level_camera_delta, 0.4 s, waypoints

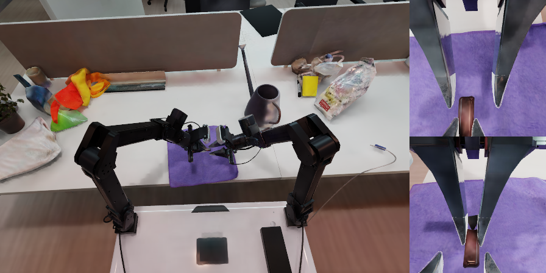R 12 772 462, -91 41 -6, -6 1 100, 33. L -24 771 466, 69 73 4, 5 1 -100, 11. Camera 847, -2 82 57, 100 3 0

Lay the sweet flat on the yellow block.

R498501505501501499467 L500500500500501500489
